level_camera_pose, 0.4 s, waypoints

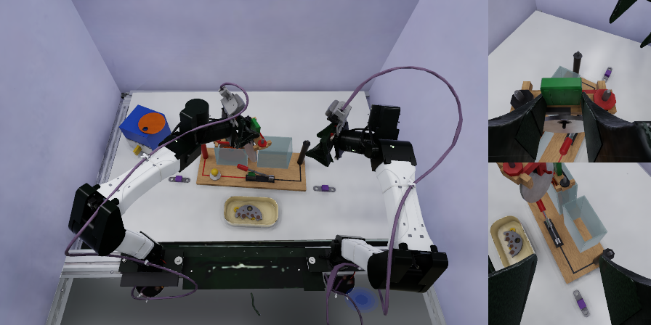R 210 653 448, -78 40 49, 53 0 85, 73. L 30 643 494, 90 14 41, 42 -4 -91, 40. Camera 942, 0 86 50, 100 0 0
R553663362422540549553500585073 L508661373590514541542496409040

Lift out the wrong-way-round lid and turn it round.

R539654362411535530532501595074 L504659366599510512512499401026
